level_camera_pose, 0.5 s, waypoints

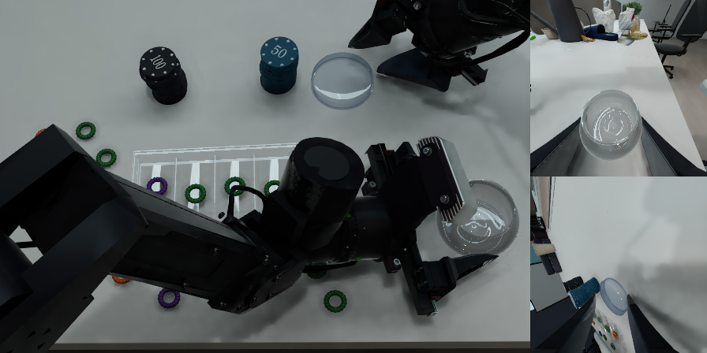R 67 654 471, -65 72 22, 69 69 -23, 44. L 148 666 283, 92 35 19, 20 0 -98, 75. Camera 685, -6 89 45, 100 7 0
R517663368435572522569569477044 L537667321592535519520500402075

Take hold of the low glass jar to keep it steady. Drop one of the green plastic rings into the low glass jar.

R525658366434572522574567501056 L537666321592535519520500402034
